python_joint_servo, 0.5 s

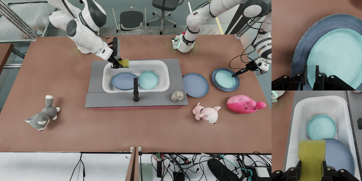R joints 16 -2 23 -122 34 129 -71, 399 -88 314, -9 47 -88, 100 4 -8, 44. L joints 27 32 29 -116 -40 125 61, 356 932 38, 14 -33 -93, 35 -86 36, 21. Camera 826 24 937, -34 -2 -94, 0 100 -2
right.servo_j([0.282, -0.035, 0.402, -2.129, 0.598, 2.249, -1.246])
right.gripper.move(0.044)
left.servo_j([0.474, 0.555, 0.499, -2.023, -0.703, 2.184, 1.070])
left.gripper.move(0.021)

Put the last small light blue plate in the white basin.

right.gripper.move(0.005)
left.servo_j([0.474, 0.577, 0.488, -2.033, -0.715, 2.229, 1.077])
